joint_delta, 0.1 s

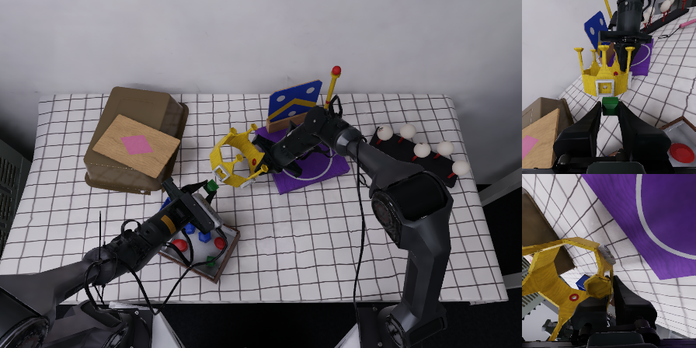R joints 23 121 -86 41 56 23, 361 -13 82, -9 57 -81, -41 -77 -49, 5. L joints -29 81 -17 12 -33 17, 286 112 129, 72 -51 -47, -69 -62 -38, 25. Camera 0 3 850, 41 -2 -91, -1 -100 1

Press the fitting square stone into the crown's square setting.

R500500500500500500495 L499507482492487507485
